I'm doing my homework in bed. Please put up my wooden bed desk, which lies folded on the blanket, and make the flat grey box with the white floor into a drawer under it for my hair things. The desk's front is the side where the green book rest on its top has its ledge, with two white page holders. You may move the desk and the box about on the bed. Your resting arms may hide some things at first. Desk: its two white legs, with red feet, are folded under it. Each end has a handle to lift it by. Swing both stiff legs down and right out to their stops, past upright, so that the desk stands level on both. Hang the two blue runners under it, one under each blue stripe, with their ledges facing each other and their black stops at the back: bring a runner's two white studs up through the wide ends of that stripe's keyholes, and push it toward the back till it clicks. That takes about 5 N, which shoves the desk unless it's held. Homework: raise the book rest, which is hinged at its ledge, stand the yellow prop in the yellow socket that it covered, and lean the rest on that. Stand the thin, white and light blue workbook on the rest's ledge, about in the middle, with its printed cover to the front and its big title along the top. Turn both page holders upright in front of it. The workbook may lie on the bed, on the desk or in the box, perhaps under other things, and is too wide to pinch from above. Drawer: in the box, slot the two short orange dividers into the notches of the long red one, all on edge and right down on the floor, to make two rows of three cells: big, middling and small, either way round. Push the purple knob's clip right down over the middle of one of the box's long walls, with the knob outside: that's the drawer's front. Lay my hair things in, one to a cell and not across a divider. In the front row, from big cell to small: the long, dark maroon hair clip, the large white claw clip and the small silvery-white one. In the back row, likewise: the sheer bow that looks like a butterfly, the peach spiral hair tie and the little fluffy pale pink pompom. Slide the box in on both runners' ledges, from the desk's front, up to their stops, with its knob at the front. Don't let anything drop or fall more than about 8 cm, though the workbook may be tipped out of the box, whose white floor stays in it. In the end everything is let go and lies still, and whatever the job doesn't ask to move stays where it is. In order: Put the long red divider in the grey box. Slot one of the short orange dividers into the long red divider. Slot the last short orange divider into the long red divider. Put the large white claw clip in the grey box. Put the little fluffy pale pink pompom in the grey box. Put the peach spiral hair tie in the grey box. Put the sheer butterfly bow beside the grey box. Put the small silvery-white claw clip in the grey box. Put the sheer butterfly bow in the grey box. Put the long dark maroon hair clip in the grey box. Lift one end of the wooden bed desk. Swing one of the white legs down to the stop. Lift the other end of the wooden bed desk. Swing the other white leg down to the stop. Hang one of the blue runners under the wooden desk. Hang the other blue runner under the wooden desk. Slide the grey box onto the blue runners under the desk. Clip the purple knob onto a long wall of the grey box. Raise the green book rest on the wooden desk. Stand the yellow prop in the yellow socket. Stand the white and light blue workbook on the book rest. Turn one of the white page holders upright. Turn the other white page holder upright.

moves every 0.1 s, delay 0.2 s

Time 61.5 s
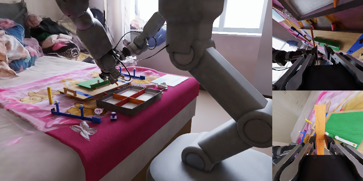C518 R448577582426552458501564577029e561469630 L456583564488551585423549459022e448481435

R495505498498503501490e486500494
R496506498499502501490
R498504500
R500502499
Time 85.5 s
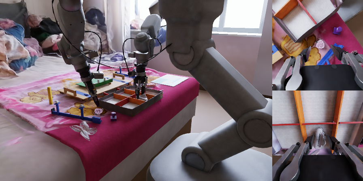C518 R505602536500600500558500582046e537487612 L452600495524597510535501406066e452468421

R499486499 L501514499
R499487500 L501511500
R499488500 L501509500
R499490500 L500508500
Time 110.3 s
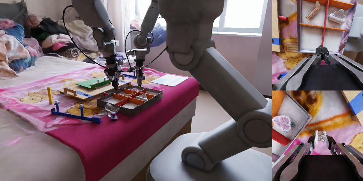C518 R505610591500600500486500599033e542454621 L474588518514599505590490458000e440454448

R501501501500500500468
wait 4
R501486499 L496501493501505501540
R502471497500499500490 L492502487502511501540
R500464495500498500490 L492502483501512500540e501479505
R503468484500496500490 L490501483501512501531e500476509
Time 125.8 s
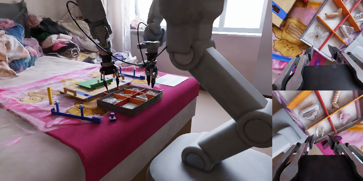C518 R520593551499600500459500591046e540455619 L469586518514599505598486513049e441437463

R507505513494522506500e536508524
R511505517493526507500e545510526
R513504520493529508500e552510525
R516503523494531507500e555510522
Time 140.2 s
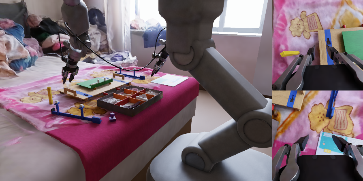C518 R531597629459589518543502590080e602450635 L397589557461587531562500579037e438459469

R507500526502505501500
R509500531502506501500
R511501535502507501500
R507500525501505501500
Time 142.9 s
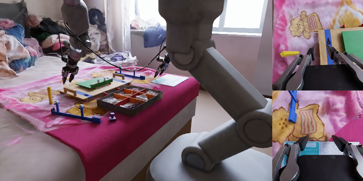C518 R540610658459586529559500581080e604459635 L397589557461587531562500579037e438459469

R525502482
R527501479
R530502476e511497498
R532503475e510497498
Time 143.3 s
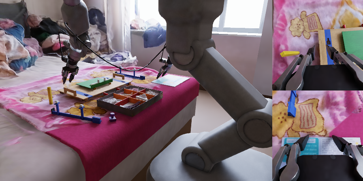C518 R546610653458586530559500581080e607459635 L397589557461587531562500579037e438459469

R532503475
R532502476
R516486486501501501500
R501471496502501503500
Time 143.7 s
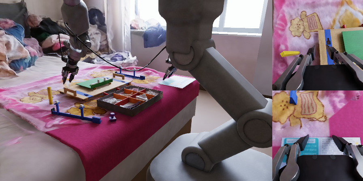C518 R558610645458586530559500581080e614457633 L397589557461587531562500579037e438459469

R488462499505500507500
R488463497508500510500
R494480494504500506500e523498491
R499495496e514501494
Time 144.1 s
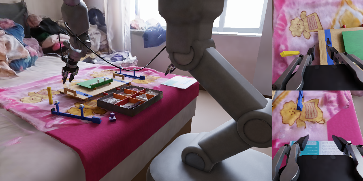C518 R556596644451579537559499581080e622453631 L397589557461587531562500579037e438459469

R498498501
R498499500
hold
hold
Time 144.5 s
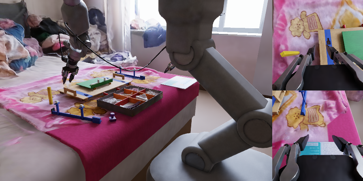C518 R556595643450579537559499581080e627453629 L397589557461587531562500579037e438459469

hold
R500499499e503501499
R499498496499500502500e510502495
R497495492499499504500e519504491
R495493487499498505500e528506486
R492490483499498506500e535509480
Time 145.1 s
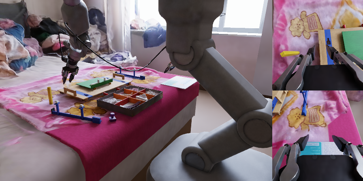C518 R556594641448578536558501581080e632454626 L397589557461587531562500579037e438459469

R489487480499497507500e541513474
R485485478499497509500e544517468
R481482477500497510500e545523461
R478479475501497511500e541527457
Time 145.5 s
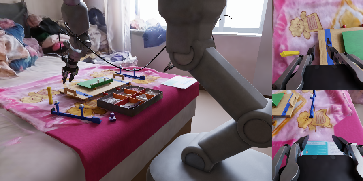C518 R552590633439572532553508584080e647460616 L397589557461587531562500579037e438459469

R473476475502496511500e539532451
R471475476503497511500e535539444
R467471480505498512500e528544440
R465470481506498512500e520548437
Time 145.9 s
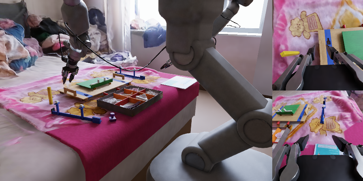C518 R542581622427562530546512588080e663473596 L397589557461587531562500579037e438459469

R464468485507499511500e510550436
R464467489507500510500e501550437
R464467492507501509500e492550438
R467467497508503508500e484548440
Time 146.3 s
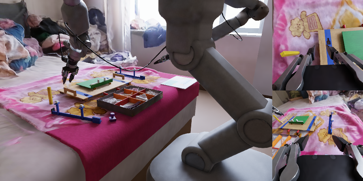C518 R529570614418547533542510590080e668492570 L397589557461587531562500579037e438459469

R469467500508504507500e478544444
R472469502506504506500e474539449
R476471504505504505500e471534455
R480474506505505504500e471529461
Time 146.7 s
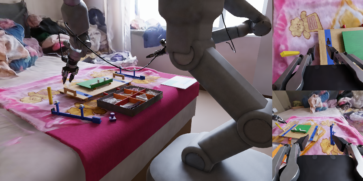C518 R516558613416536541545504589080e661510547 L397589557461587531562500579037e438459469

R483478506504504503500e472523468
R487482505503503503500e476518475
R492487505502503502500e482512482
R495493503e489507490
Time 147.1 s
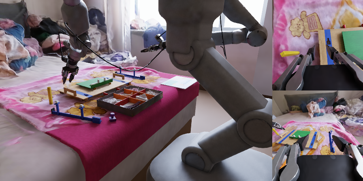C518 R510549615417530547550500587080e652520533 L397589557461587531562500579037e438459469

R497496501e495503497
R499498501
hold
hold
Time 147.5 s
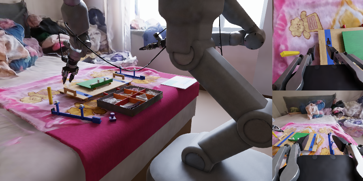C518 R509548615418529549551500586080e648522530 L397589557461587531562500579037e438459469

hold
R492486492498497494460
R485474484494494487460
R477464478495495490460e489517539
R474469476497497494460e493513563
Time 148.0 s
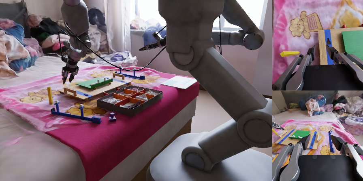C518 R507546612420542543548499588051e647524537 L397589557461587531562500579037e438459469

R473479471496496493461
R473486471497497493474
R473494469497498492491e462489614
R472496466497498493500e444498585
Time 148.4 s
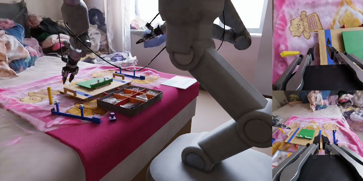C518 R498537604424551540547501588000e642526566 L397589557461587531562500579037e438459469

R481494480499498497500
R481498482499500498500
R479507478497504496500e449520506
R473507469496503497500e440521503
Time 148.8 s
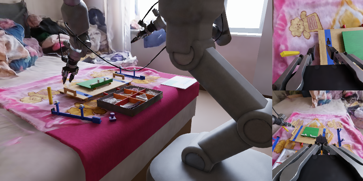C518 R490536595429559539548501588000e626527591 L397589557461587531562500579037e438459469

R482503482
R484508483498502498500
R482514480497506497500e459513491
R476517472496506497500e453512490
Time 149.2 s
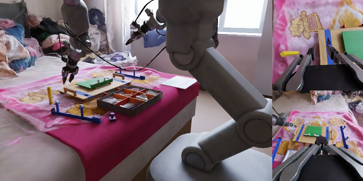C518 R482538587433562540553502585000e608533590 L397589557461587531562500579037e438459469

R485510484498503498500
R487515485498504499500
R485521484498508499500e484519453
R483530475496508497500
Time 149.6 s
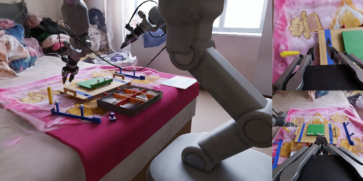C518 R474543580437565543559504581000e595539582 L397589557461587531562500579037e438459469

R491522485497505497500
R493524489498506498500e492504483
R490528489498509500500e488503482
R489533483497509499500
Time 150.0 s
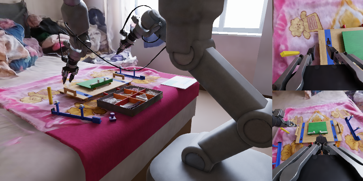C518 R469551574442567547567506574000e589544566 L397589557461587531562500579037e438459469

R494523489499506498500
R496520493499505499500
R497520495499506500500
R498520494499505499500
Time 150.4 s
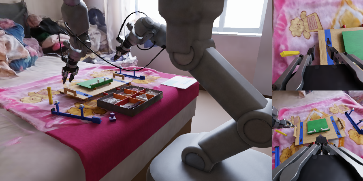C518 R465560569448568551575508566000e585545559 L397589557461587531562500579037e438459469

R498516494499503499500
R499513496500503500500
R499511497500503500500
R499510496
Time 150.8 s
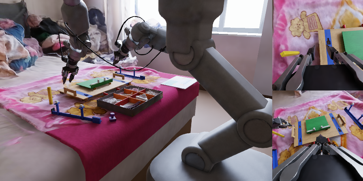C518 R464566568451568554579509561000e584545556 L397589557461587531562500579037e438459469

R499509497499502500500
R499509497499503500500e500501488
R499509497e499500489
R501507498
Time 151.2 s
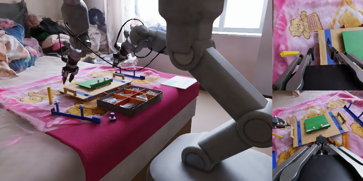C518 R464569567452568555581510558000e583545554 L397589557461587531562500579037e438459469

R501503500
hold
hold
hold
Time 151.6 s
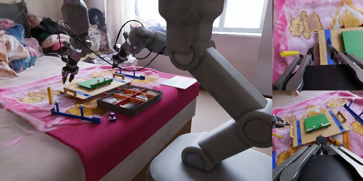C518 R464570566453569555581509558000e583545552 L397589557461587531562500579037e438460469

hold
L498510501499501501500
L497517503
L499520504
L499516503
L499512502
L500509503
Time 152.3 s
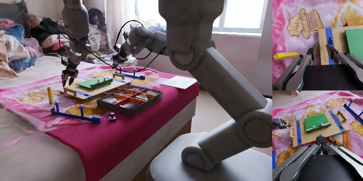C518 R464570566453569555581509558000e583545552 L396595557460587530562501578037e438463472

L500508504
L500508504
L500508504
L500507504e501509501
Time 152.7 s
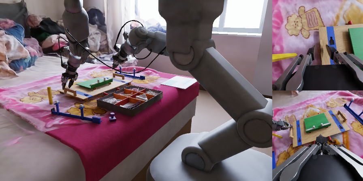C518 R464570566453569555581509558000e583545552 L395599557460587530562501578037e438466474

L500506504e501509500
L501504502500500500463
L500502500500500500463
L501500501500500500476
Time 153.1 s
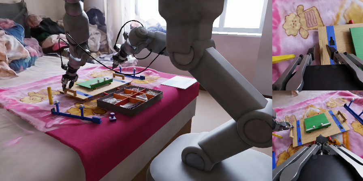C518 R464570566453569555581509558000e583545552 L395601558460587531562501578024e439468474

L501500501500500500492
L500500501500500500492
L500500501500500500492
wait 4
L502487502497500502492
L503474503494500505492
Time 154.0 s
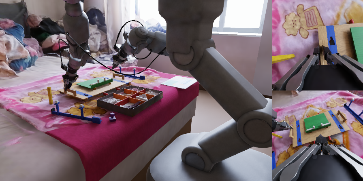C518 R464570566453569555581509558000e583545552 L395601558460587531562501578009e439468475

L503465507494501506491
L504465508494501506491
L505465509494501505491
L506466509494501505491e500487504
